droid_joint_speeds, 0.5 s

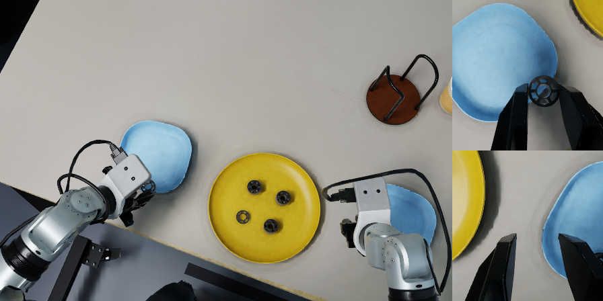R joints -60 -52 34 8 81 85 -17, 326 -147 61, 33 17 -93, 48 -88 0, 35. L joints 5 60 12 -35 -48 60 -16, 237 210 64, 57 -32 -76, -49 -87 0, 25. Camera 89 -7 1017, 27 12 -96, 41 -91 0

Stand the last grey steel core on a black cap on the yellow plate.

[-0.29, -0.30, 0.71, 0.38, -0.62, -0.38, 1.12, 0.56, -0.84, -0.58, -0.75, -0.09, -0.13, 0.59, 0.58, 0.82]
